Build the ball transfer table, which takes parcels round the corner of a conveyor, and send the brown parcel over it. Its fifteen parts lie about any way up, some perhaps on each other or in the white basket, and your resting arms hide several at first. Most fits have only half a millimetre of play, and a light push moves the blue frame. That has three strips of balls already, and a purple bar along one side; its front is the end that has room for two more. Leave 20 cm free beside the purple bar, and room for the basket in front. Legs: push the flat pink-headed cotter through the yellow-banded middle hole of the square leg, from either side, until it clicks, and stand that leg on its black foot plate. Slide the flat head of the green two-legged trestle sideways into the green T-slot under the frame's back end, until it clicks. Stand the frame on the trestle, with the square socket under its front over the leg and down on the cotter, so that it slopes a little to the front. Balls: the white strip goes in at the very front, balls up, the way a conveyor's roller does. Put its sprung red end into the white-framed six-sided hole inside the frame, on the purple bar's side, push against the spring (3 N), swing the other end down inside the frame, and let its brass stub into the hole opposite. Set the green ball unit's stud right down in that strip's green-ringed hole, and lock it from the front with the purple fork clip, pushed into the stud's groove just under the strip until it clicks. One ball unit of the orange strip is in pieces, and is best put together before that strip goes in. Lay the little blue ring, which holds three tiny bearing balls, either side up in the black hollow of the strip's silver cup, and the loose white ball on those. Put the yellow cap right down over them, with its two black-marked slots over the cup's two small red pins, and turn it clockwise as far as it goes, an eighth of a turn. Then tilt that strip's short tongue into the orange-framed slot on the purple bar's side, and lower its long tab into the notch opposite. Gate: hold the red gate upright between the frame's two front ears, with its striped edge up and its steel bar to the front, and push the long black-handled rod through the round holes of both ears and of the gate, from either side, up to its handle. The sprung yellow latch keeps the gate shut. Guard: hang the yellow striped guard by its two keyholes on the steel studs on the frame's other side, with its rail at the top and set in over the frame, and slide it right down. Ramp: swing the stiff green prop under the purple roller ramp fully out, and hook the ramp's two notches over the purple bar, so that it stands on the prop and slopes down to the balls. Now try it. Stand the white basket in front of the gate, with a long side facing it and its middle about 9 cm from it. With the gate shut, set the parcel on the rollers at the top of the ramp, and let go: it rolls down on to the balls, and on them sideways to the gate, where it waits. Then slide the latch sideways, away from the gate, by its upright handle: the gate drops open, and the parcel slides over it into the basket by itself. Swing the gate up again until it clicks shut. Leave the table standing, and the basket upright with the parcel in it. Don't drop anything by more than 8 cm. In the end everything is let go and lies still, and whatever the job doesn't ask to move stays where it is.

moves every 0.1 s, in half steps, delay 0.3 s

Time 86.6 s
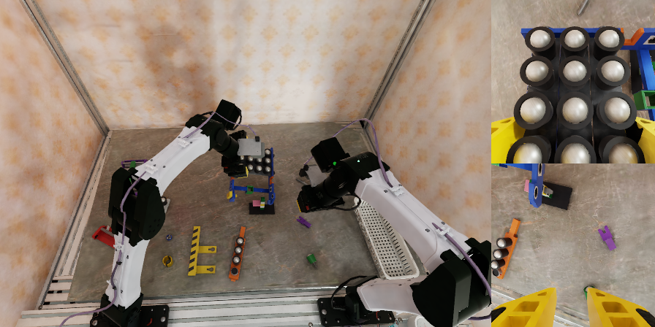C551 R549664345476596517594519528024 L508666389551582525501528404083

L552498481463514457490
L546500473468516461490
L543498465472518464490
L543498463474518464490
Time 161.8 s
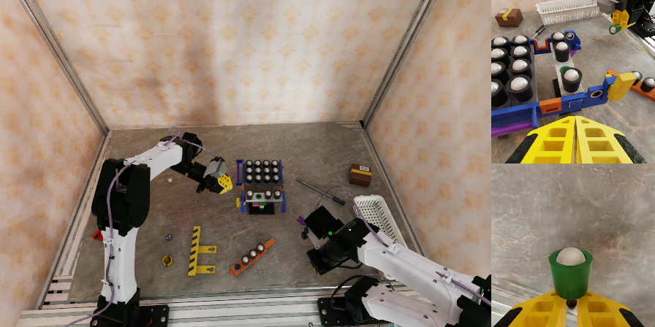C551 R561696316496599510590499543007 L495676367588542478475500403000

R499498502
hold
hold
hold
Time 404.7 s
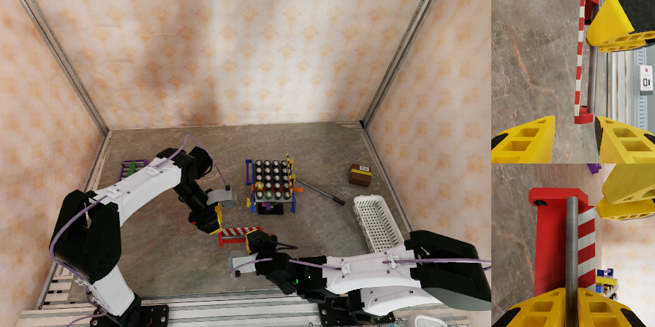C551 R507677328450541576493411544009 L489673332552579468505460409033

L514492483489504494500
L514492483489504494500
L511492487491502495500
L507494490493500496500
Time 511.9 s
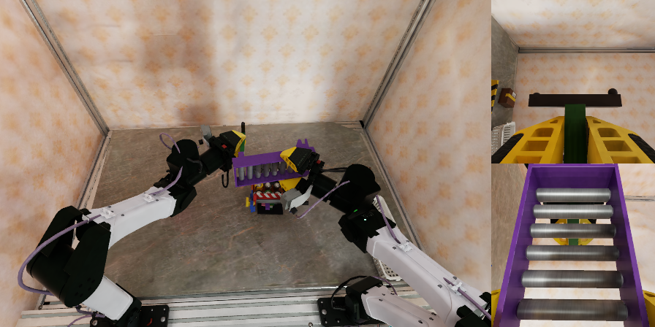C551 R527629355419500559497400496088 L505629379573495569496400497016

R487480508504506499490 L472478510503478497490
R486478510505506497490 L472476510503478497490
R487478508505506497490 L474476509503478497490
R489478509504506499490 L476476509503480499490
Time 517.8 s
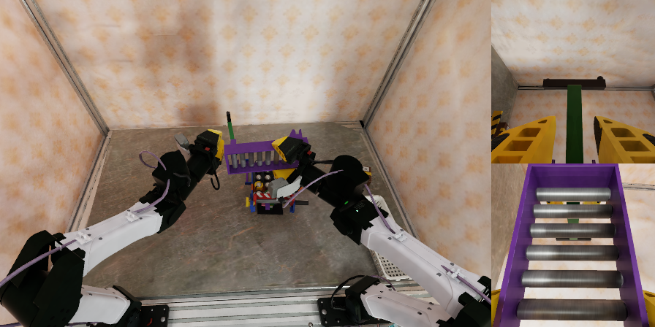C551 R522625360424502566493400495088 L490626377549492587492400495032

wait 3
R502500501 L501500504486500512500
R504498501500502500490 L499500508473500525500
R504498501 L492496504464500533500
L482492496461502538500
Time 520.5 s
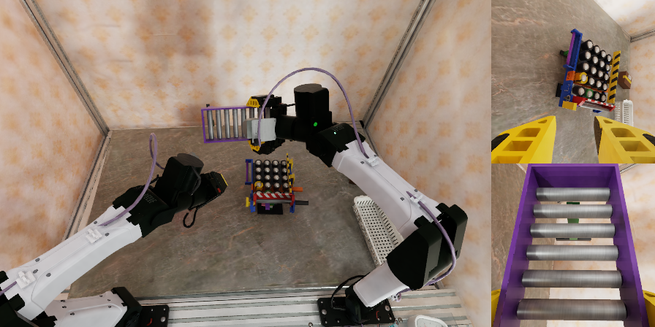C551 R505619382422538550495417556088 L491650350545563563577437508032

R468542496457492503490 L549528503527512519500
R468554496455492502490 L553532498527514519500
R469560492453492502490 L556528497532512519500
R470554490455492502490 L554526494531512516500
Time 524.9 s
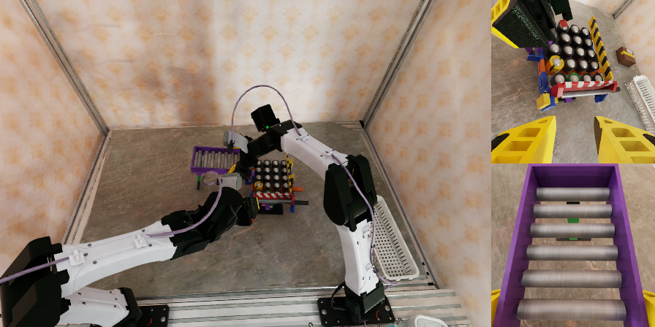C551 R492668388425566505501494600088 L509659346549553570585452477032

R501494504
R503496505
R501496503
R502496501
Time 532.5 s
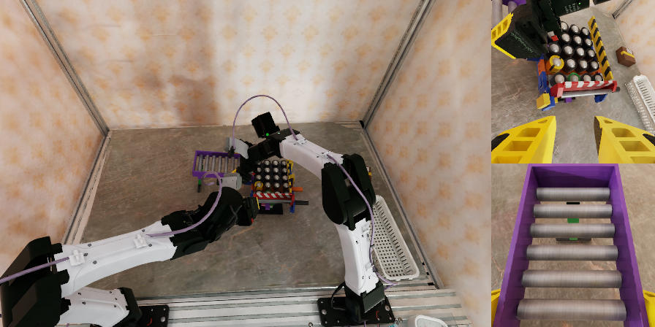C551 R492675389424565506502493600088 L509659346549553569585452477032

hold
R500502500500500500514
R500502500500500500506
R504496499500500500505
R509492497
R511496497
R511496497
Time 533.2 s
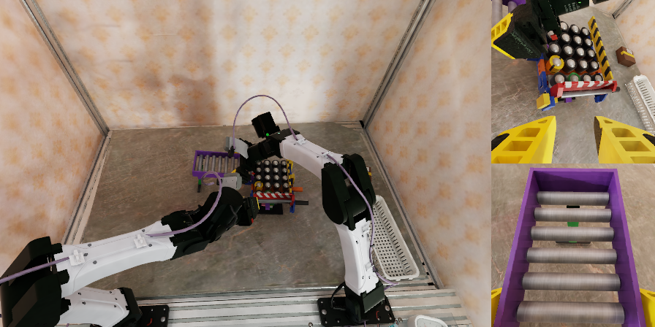C551 R492674389423563506501492600092 L509659346549553569585452477032

R511496497497502495500
R509496497497502495500
R509496497497502495500
R509496497497502495500
R509496497497502495500
R509496497
R506494500
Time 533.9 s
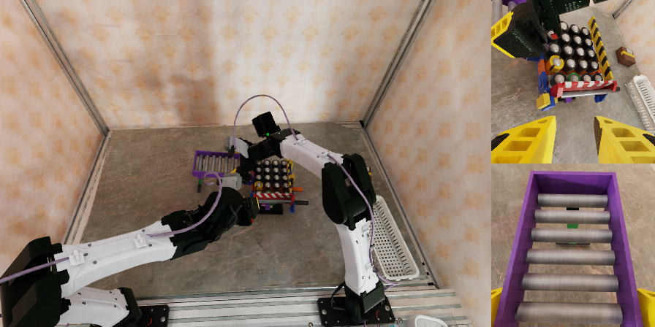C551 R492674389422563506501492600092 L509659346549553569585452477032

R504492501
R503490503
R501490503
R501490503
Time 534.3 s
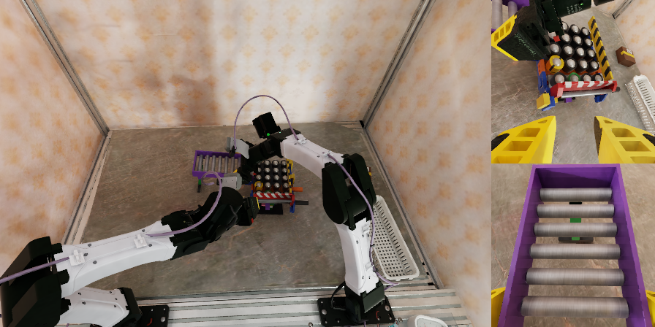C551 R493674389423564504501494600092 L509659346549553569585452477032

R503484503
R506476502
R506478502
R504480501
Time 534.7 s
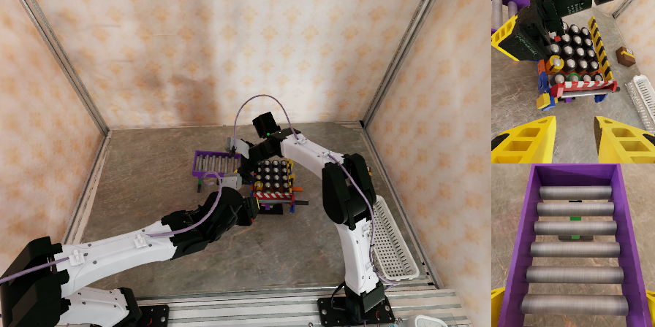C551 R493675389424565505501495600092 L509659346549553569585452477032

R502480501
R499480502506500502500
R499478502506500502500
R499478502506500502500
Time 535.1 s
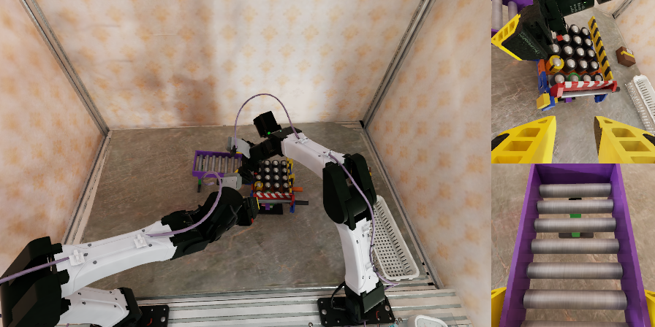C551 R494674389424565504502496600092 L509659345549553569585452477032

R497480501505500504500
R497484501
R497492501
hold
R497504503
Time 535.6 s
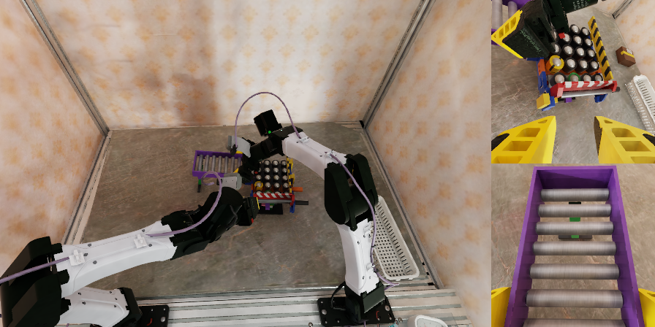C551 R494672388424565506502494600092 L509659345549553569585452477032

R497504503
R497504501
R497504501
R497504501
R498504499
R500506500
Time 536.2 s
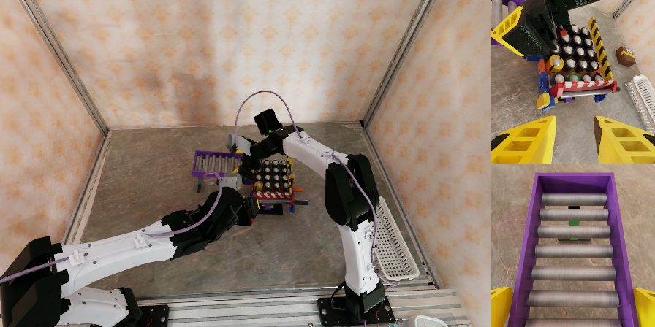C551 R494671389424565506502493600092 L509659345549553569585452477032

R501506498
R503498497
R508490496
R508490496
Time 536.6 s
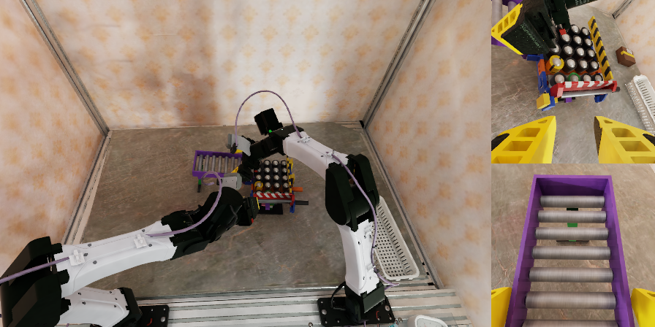C551 R494671389424564507502492600092 L509659345549553569585452477032

R508490496
R506492495
R504492493
R504490495
R502490494
R501490496
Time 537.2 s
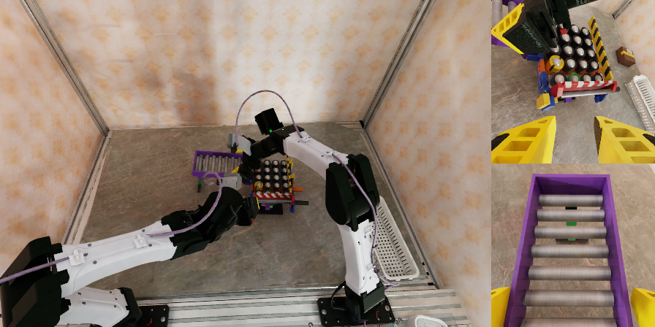C551 R494671389424564507502492600092 L509659345549553569585452477032

R499490497
R498492499
R498496499
hold
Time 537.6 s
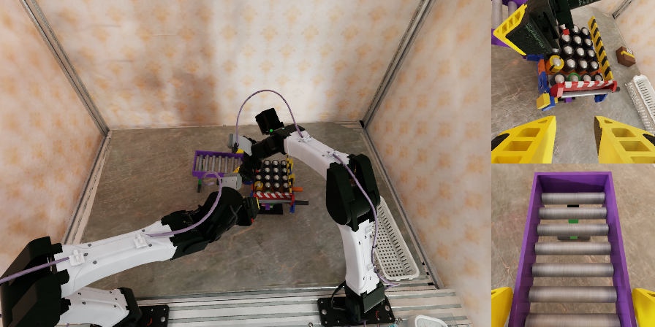C551 R495671389424565506502494600092 L509659345549553569585452477032

hold
hold
hold
R519478500499502496500
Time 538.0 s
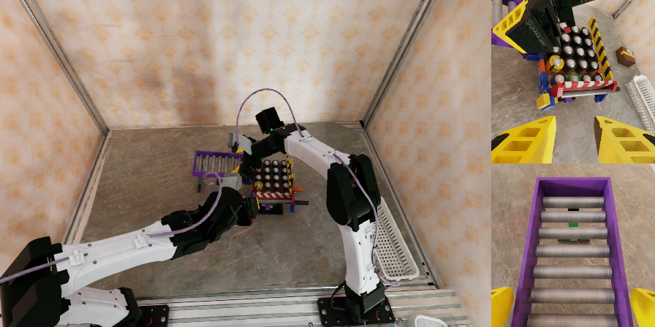C551 R495669389424564506502493600092 L509659345549553569585452477032

R537452501497506495500
R563444505495516490500
R583448510492526485500
R580472507489528482500
R582494505486532477500
R587510503481536475500
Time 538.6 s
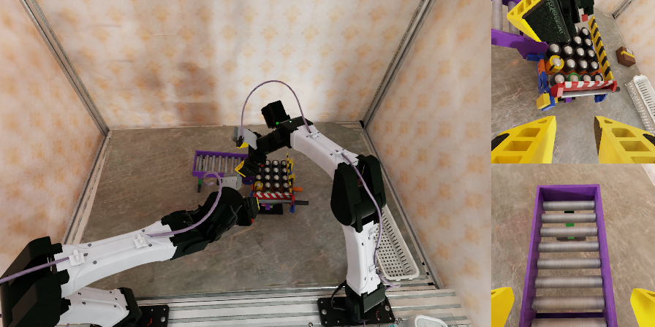C551 R502660390425565509507493600092 L509659345549553569585452477032

R579514502483534476500
R587516498481536475500
R593522492479538474500
R585528489480534477500
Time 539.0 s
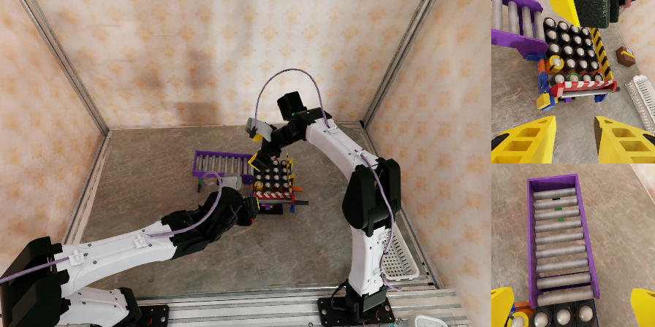C551 R512656391430570516518495598092 L509659345549553569585452477032

R591534485479538474500
R594538482477538474500
R584540481478536476500
R589542478478538476500
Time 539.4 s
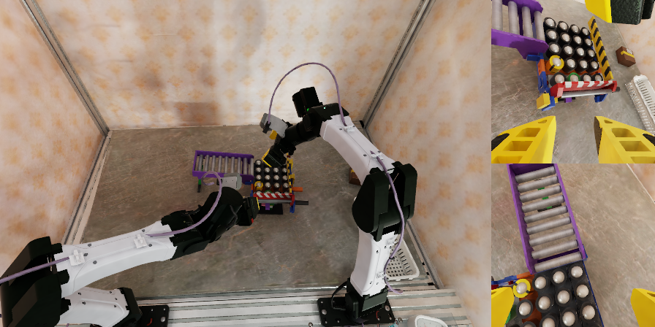C551 R524653391438575523532497595092 L509659345549553569585452477032

R595544473477540474500
R586542475478536476500
R591544472478536476500
R593546465479538474500
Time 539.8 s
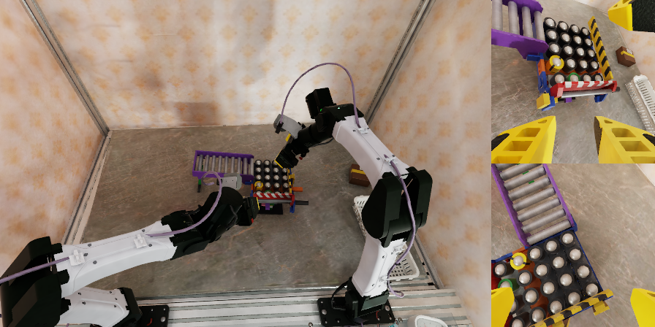C551 R536654389448581527546500589092 L509659345549553569585452477032

R587548465478536476500
R588546461478538476460
R591548460479538474460
R585550458478536476460
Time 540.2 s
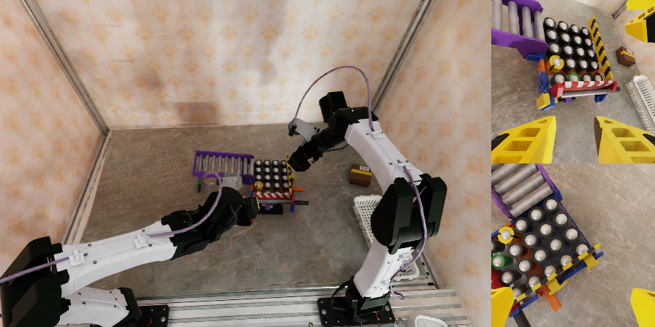C551 R548656386459586529559501581092 L509659345549553569585452477032

R586550454478538476477
R587550450479538474487
R583550451478536476500
R586552448479536474500
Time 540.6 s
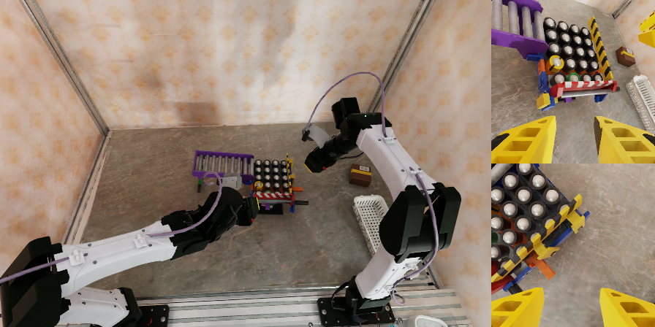C551 R559658381470591530570500571039 L509659345549553569585452477032

R585556443479538474500
R581556442478536476500
R580554439479536474500
R581554438481538475500
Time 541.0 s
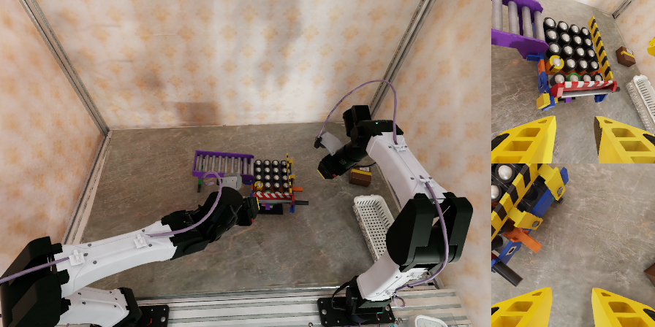C551 R570661375481594528580498560031 L509659345549553569585452477032

R578556434479536474500
R578556434481536475500
R576558434481536473500
R574560431481536473500
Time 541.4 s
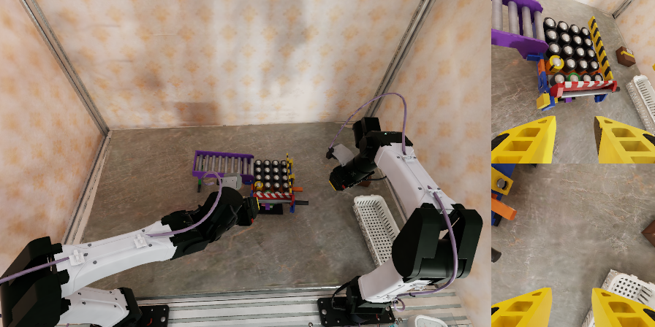C551 R580666366492597524588496547031 L509659345549553569585452477032

R572560433483536474500
R571560435486536472500
R566560437486534472500
R553548452488526477500
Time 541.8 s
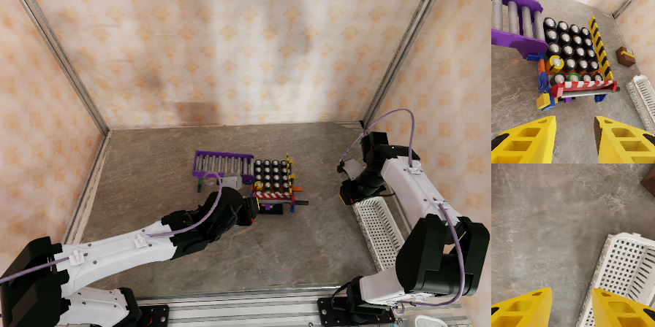C551 R589673356502599517594492534031 L509659345549553569585452477032

R546542460490522478500
R541540463492520481500
R540542460490520480500
R537538462489518482500
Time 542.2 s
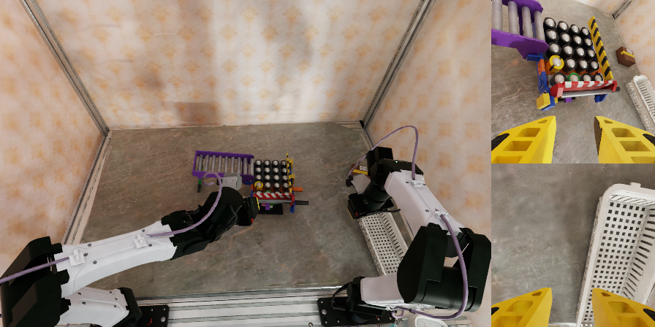C551 R596679348510599511597487522031 L509659345549553569585452477032

R533534469491516482500
R530530472491514482500
R528528471491514482500
R528528471490512484500
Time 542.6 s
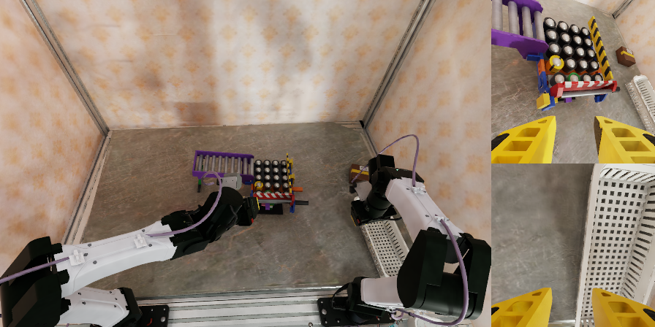C551 R599683343515599509597484516031 L509659345549553569585452477032

R528528471490512484500
R528526471490512484500
R524524476490512486500
R522520478492510487500
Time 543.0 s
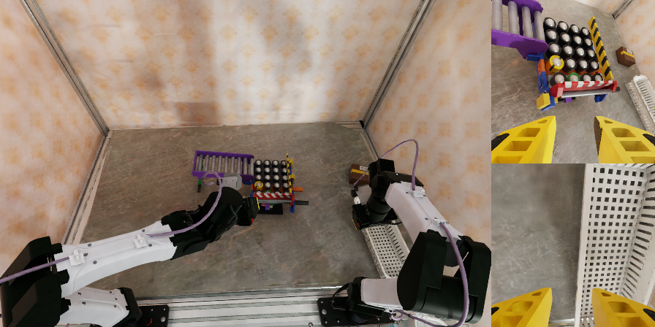C551 R600685341517598508597482514031 L509659345549553569585452477032

R521518481492508487500
R519518481491508489500
R519518481491508489500
R519518481491508489500
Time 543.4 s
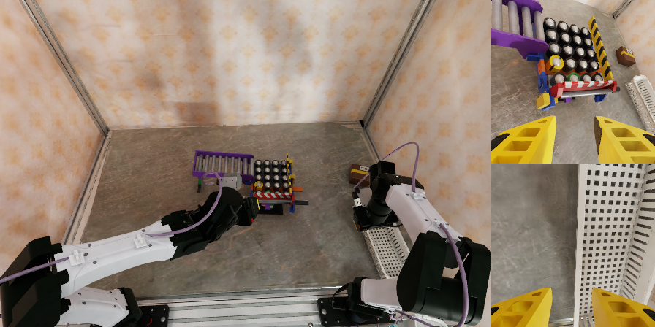C551 R601685340518598507597481512031 L509659345549553569585452477032

R516516484491506489500
R513510492494504492500
R508508496495502494500
R503506497
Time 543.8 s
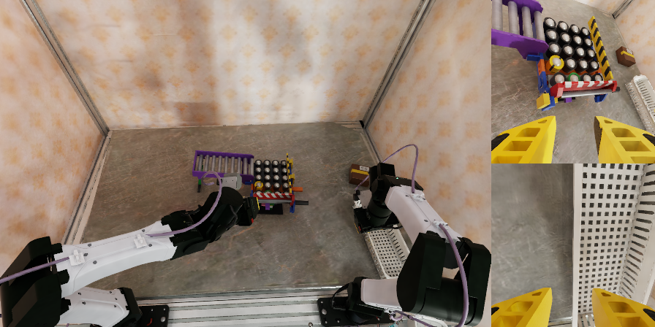C551 R602687339521598505597479510031 L509659345549553569585452477032

R501508498
R499506497
R496504499
hold
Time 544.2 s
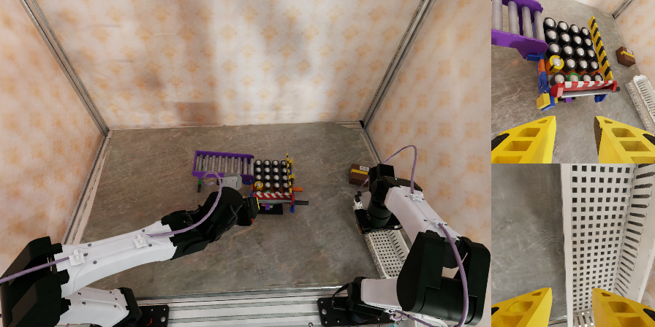C551 R604687338524597504597475509031 L509659345549553569585452477032

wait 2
R500518500
R502532501
R501538503
R502524507
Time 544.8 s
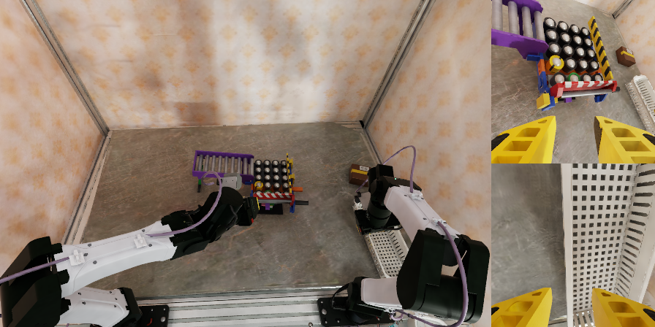C551 R604688338524597503597475509031 L509659345549553569585452477032

R505516512
R506516513
R506518508
R506520506
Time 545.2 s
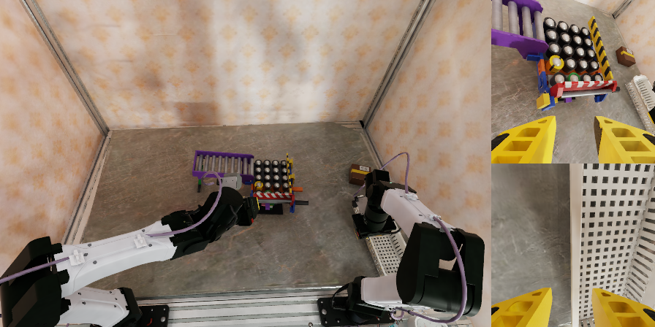C551 R604693337524597501597476509031 L509659345549553569585452477032

R506516506
R506516506
R506514506
R505510506
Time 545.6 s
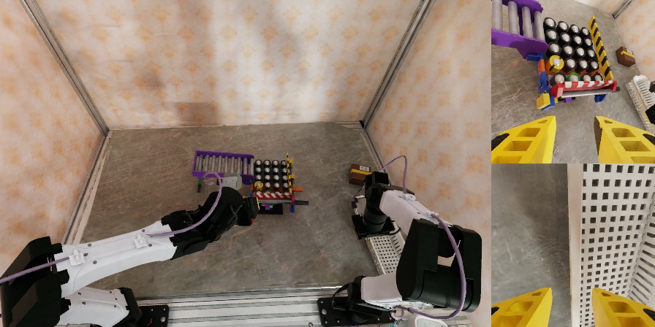C551 R604696337524597501597476508031 L509659345549553569585452477032

R503506505
R503502505
hold
R502500501499496502469
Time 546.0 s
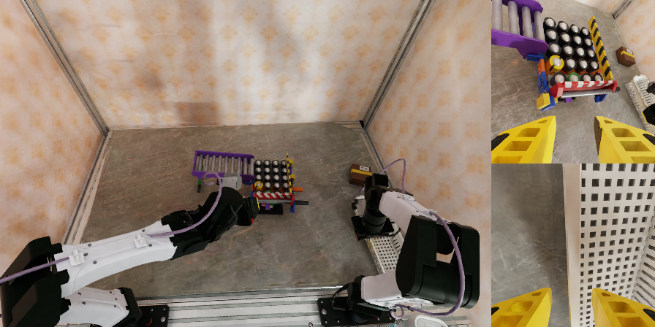C551 R605698338524597502597476508031 L509659345549553569585452477032

R502500501499496502469
R502484501499496502488
R499468502499498502494
R499440504501498503494
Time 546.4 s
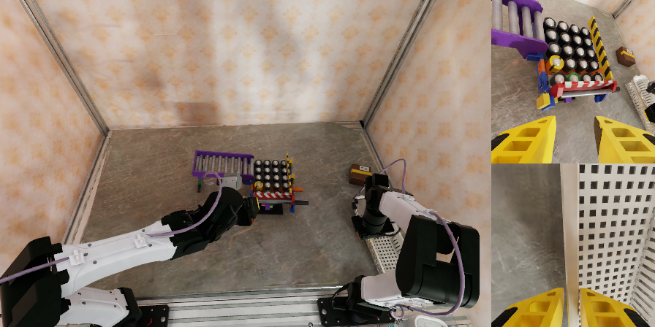C551 R605698338525597502597475508010 L509659345549553569585452477032

R499410504502498501494
R499420504
R496442499
R495468490
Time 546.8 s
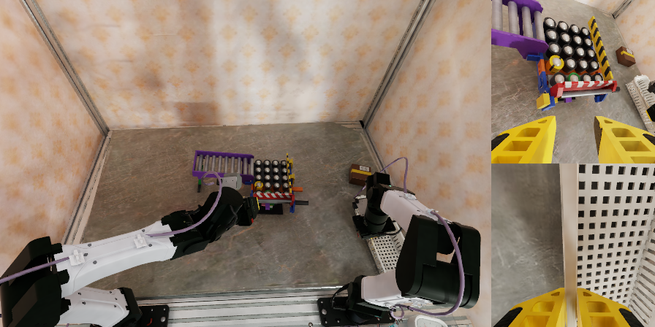C551 R606694339524597501597476509007 L509659345549553569585452477032

R494476492
R496476499
R497476503
R498478506
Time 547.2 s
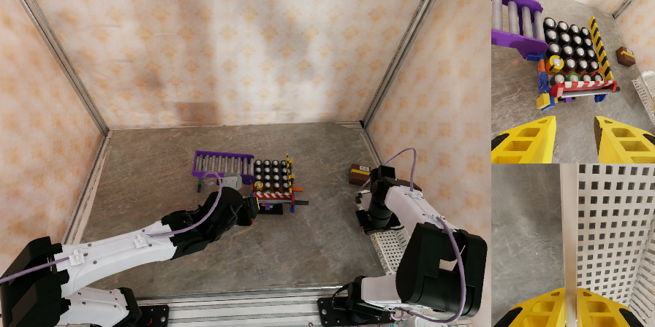C551 R606690338524597501596476510007 L509659345549553569585452477032

R498482506
R499492504
hold
hold
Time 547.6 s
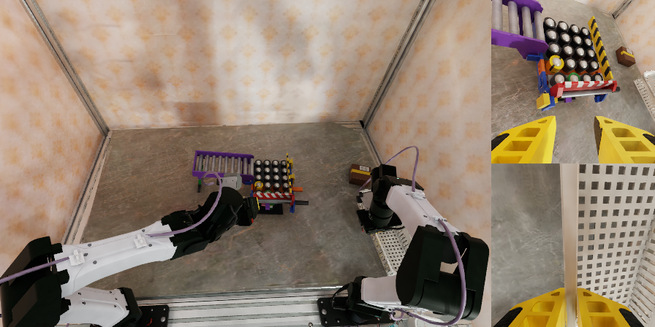C551 R606688338525597502596475509007 L509659345549553569585452477032

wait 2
R494472511503496499494 L482504498496502507500
R487444521504490495494 L463508497490504512500
R485420527506486494494 L447512494486506519500
R484438516504486493494 L452506491488506517500
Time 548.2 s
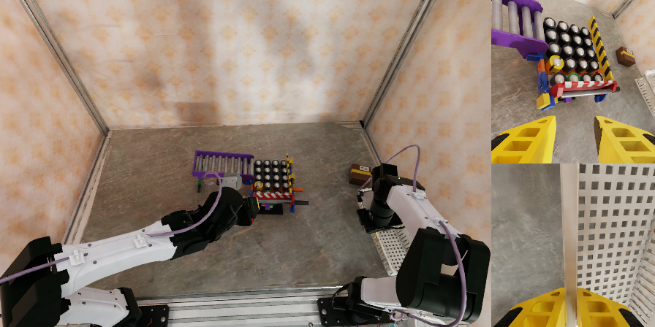C551 R606686338524597503597476509007 L509659345549553569585452477032

R478442503499482491494 L452504485487510521500
R467444498495474488494 L449504482484512522500
R463440503496472486494 L446502485484510524500
R458436501499466483494 L435500481481512526500
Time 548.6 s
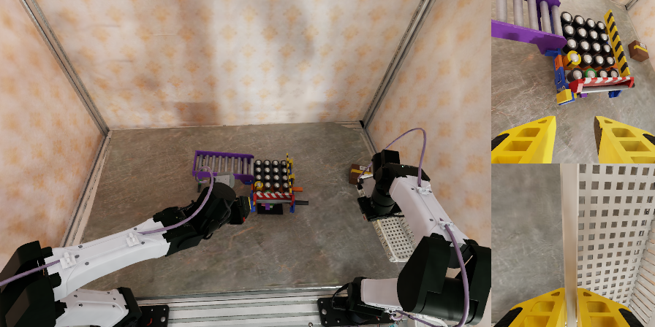C551 R603675344525596510595473515007 L502662345545561565588457480032

R455440496499462483494 L428504477478514531500
R469458492497472484494 L442504477481514526500
R467464492497470484494 L439508474479516527500
R461466492497466482494 L432512470476518530500
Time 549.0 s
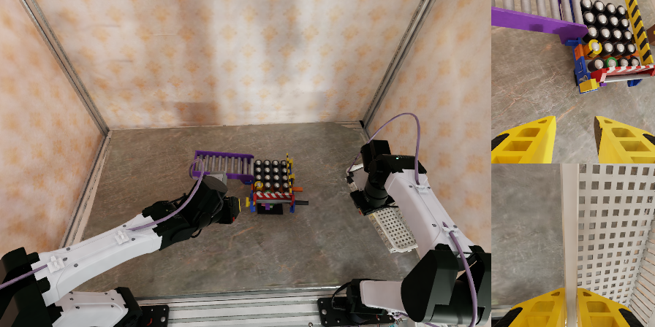C551 R593665346526595516590470533007 L492663345539571559592466481032

R446464491500456481494 L443506475480514523500
R444464491502454480494 L466498476487512515500
R447468487504454480494 L488496477493510508500
R450474486504454480494 L495492484496508505500
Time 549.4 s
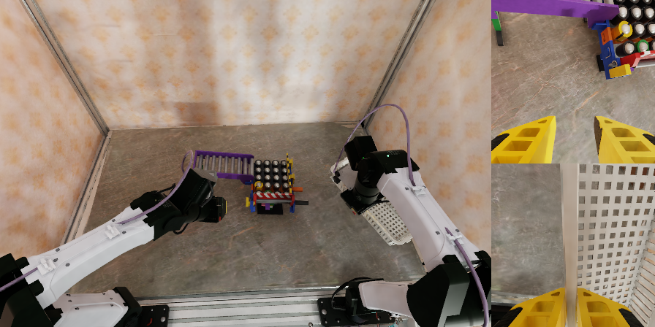C551 R586661345527594520582467548007 L484665344532580551595475481032

R448478486504454482494 L497488489499506502500
R448480486504454482494 L496486492
R446486485505454483494 L498486493
R447490483505454483494 L499492496
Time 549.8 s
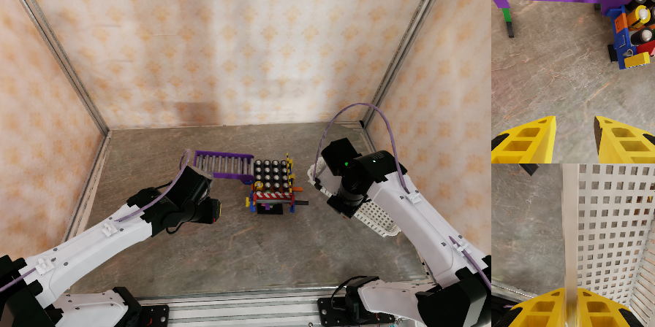C551 R574656343525593528564463568007 L481666343529583547596479480032

R445494480507456483494 L501498496
R446498479507456483494
R445506476507454483494
R443512474507454485494
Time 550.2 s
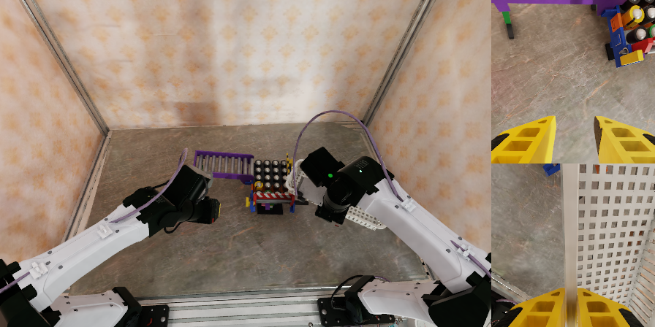C551 R562655339521592534541460582007 L481664342530583547595479478032

R443522469507456485494
R441534467506456487494
R462530482506470489494
R461538483507474492494
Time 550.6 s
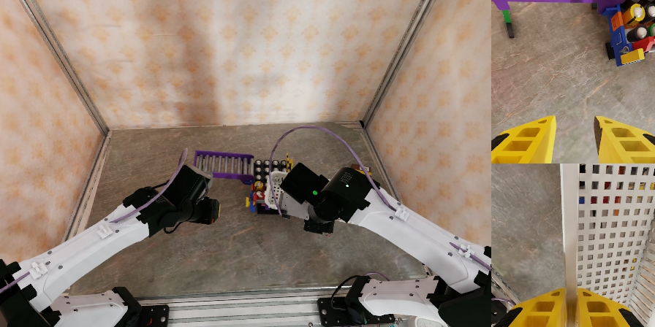C551 R551655333514591540516458589007 L481664342530583547595479478032

R451544482506474495494
R441552473506470495494
R440564477503476499494
R442576479498484499494
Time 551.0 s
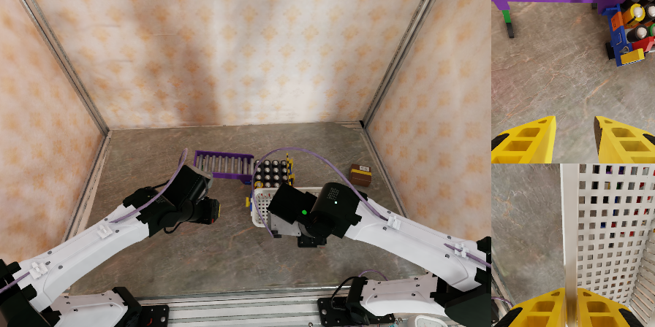C551 R544658326509591541496459591007 L481664342530583547595479478032

R442586479496488501494
R452570485497492503494
R458576493493504508494
R462586500490516512494
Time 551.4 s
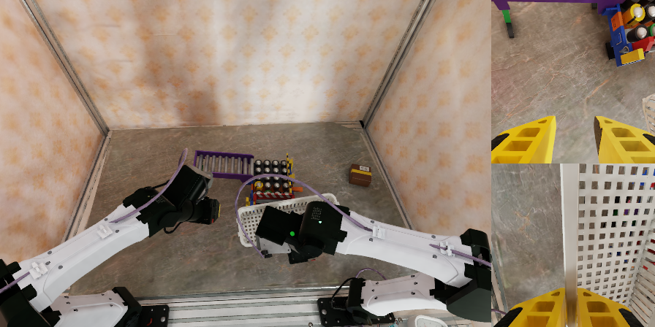C551 R536666321505591541482460590007 L481664342530583547595479478032

R463604503486522512494
R472604510483526514494
R477592518486530517494
R483576522489530515494
